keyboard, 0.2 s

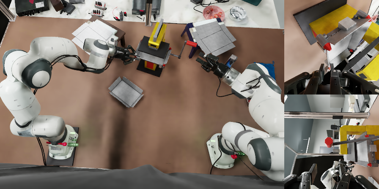R 346 919 570, -78 2 62, 3 100 0, 52. L -14 1077 662, 87 48 5, 29 -60 75, 17. Camera 1286, 2 94 35, 100 -2 0

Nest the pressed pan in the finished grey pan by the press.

R> d34 f10 w20 k1 q6 l2 x1 L> d9 f12 w5
